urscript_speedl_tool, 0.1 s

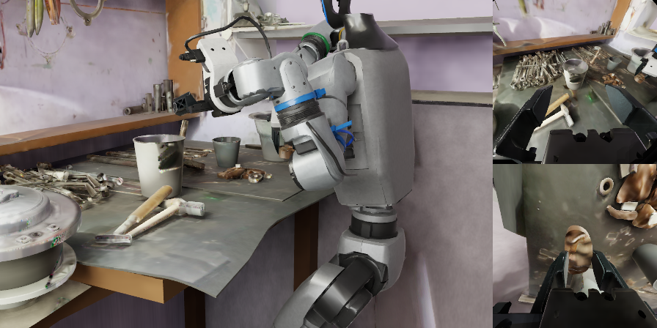R 93 221 1213, 2 100 7, -99 1 15, 32. L -77 82 862, -53 27 81, 83 -7 56, 82. Camera 272, 0 21 98, 100 1 0

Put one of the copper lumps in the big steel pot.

speedl(in_tool([0.015, 0.129, -0.194, -0.17, 0.23, 0.00]), a=5) # right
rq_move(255) # right
speedl(in_tool([0.000, 0.000, 0.000, 0.00, 0.00, 0.00]), a=5) # left
rq_move(0) # left
